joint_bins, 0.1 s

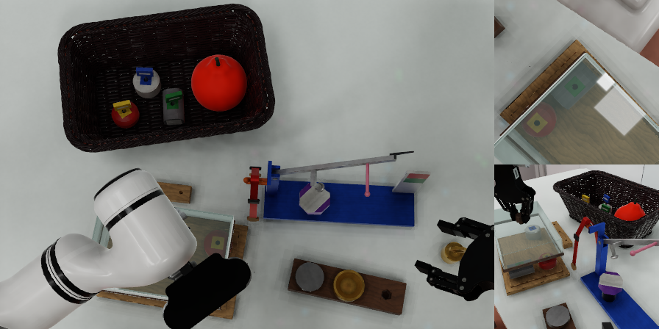R joints 75 92 -93 112 110 107 168, 249 -188 172, 39 66 -64, 86 -52 0, 51. L joints -34 -116 -66 -108 -25 117 -91, 260 160 111, 11 8 -99, -60 80 0, 20. Camera 93 41 1025, 29 0 -96, 1 -100 0

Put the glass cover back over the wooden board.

128 128 128 128 128 128 128 212 127 128 130 129 127 127 126 0
